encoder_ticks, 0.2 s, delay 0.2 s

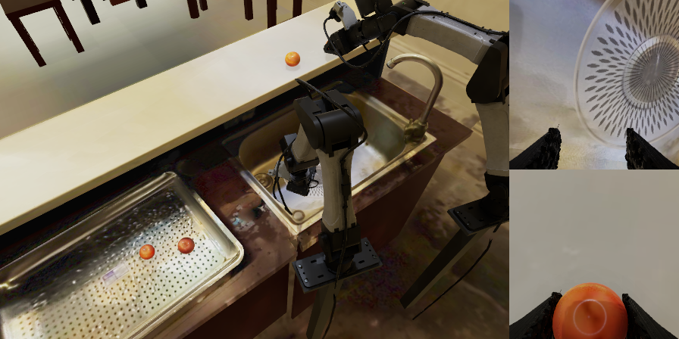R joints 24 123 125 -42 -1 -1, 541 13 265, 69 33 -64, 42 -91 -1, 40. L joints -1 113 38 2 14 -50, 315 181 -77, 28 -25 -93, 67 -64 38, 43. Camera -278 487 814, 62 -15 -77, -31 -95 -6
2317,3444,3473,1568,2032,2039,40,2036,3335,2484,2072,2205,1479,43

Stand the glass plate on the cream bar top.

2315,3453,3499,1587,2042,2043,38,2036,3334,2484,2072,2205,1479,43
